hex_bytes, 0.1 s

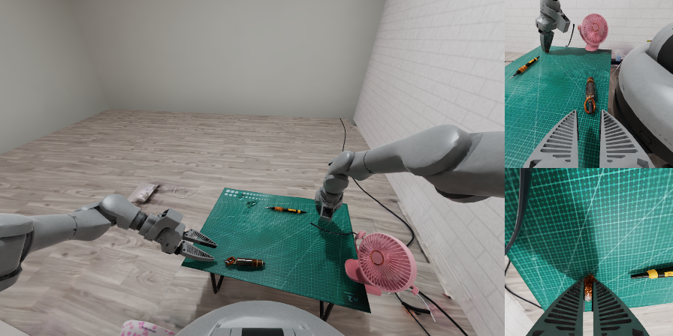R 324 669 662, 15 91 39, -93 0 37, 13. L -140 625 435, 83 56 -3, -4 0 -100, 40. Base. Camera 691, 0 54 84, 100 -1 0

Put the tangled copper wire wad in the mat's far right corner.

7F88007FD800800800EF7800800800800800800A8B800800800
